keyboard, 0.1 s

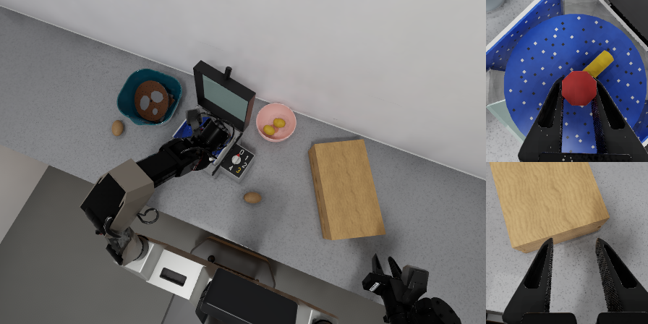R 372 692 -95, 16 64 75, 98 0 -21, 39. L -132 747 277, -12 77 62, 98 -1 20, 24. Camera 907, 0 97 24, 100 0 0

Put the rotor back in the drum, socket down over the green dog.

L> f3 x24
